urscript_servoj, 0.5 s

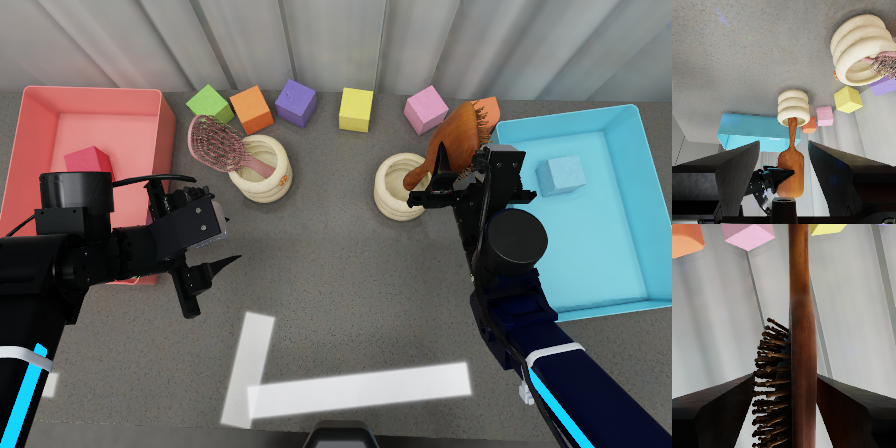R joints 11 113 59 41 4 11, 541 -148 238, 95 15 -27, -9 97 23, 44. L joints 3 107 83 -49 41 67, 410 160 254, 25 -64 -73, 93 36 0, 50. Camera 308 6 855, 20 2 -98, 2 -100 -2
servoj([0.1930, 1.9781, 1.0246, 0.7081, 0.0614, 0.1996]) # right
rq_move(120) # right
servoj([0.0504, 1.8646, 1.4524, -0.8585, 0.7124, 1.1608]) # left
rq_move(104) # left

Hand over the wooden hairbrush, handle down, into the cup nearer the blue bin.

servoj([0.1205, 2.1746, 0.9685, 0.9891, -0.0719, 0.3820]) # right
rq_move(255) # right
rq_move(102) # left
